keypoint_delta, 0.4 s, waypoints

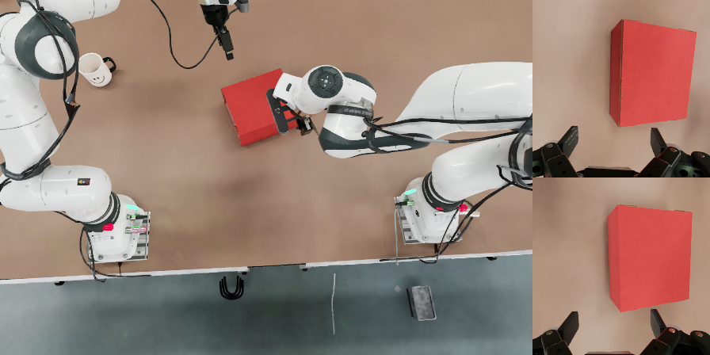R 72 932 508, -12 94 31, -34 -33 88, 88. L -144 929 734, 13 94 -31, 35 -34 -88, 89. Camera 1139, -1 95 31, 100 1 0

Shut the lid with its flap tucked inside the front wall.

done
